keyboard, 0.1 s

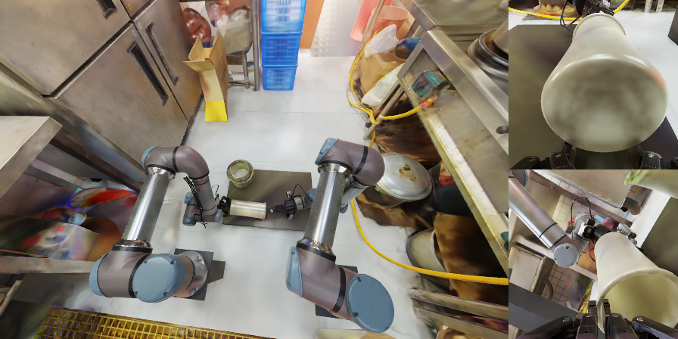R 25 1046 285, -98 3 -21, -6 90 42, 9. L -214 1124 321, 78 62 -8, -9 0 -100, 59. Camera 1204, -5 87 49, 100 6 0

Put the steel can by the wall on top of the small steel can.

R> a4 w1 k1 q1 l2 z29 L> x1
